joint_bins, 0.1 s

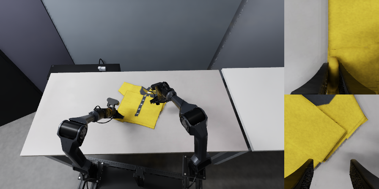R joints 32 115 -86 -9 58 13, 391 -146 94, 18 -8 -98, 25 -96 13, 50. L joints -27 104 -45 -14 9 17, 351 170 25, 45 -19 -87, -38 -93 1, 12. Camera -136 -2 1013, 54 -1 -84, -3 -100 -1

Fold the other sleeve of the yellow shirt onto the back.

139 121 141 117 124 160 129 128 128 128 128 128 128 0
